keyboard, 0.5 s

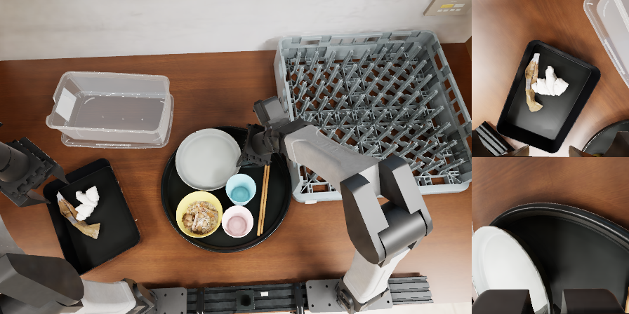R 10 751 270, -48 85 19, 85 51 -12, 5. L -380 589 154, -10 99 6, 60 1 80, 48. Camera 794, 0 93 36, 100 0 0

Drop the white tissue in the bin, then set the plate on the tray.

R> f2 z11
